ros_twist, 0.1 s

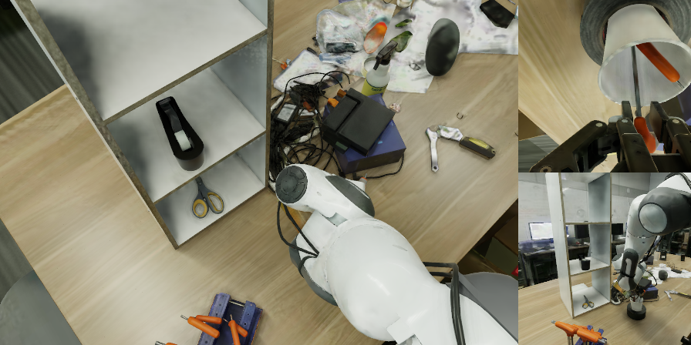R 548 -186 141, -9 -52 -85, 99 -17 0, 24. Camera 361 236 1115, 35 -28 -89, -63 -78 -1

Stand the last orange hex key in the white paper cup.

twist: {linear: {x: 0.012, y: 0.075, z: 0.121}, angular: {x: 0.00, y: 0.00, z: 0.00}}
gripper: {position: 0.028}
